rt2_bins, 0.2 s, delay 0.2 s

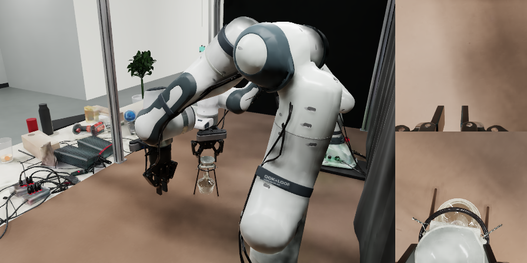R 428 40 154, 0 -1 -100, 77 64 0, 67. L 426 382 196, 0 -1 -100, -23 -97 1, 21. Camera -123 1115 757, 45 -82 -36, -87 -49 0

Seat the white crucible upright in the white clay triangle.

0 128 128 128 128 128 128 176 128 128 128 128 128 128 196
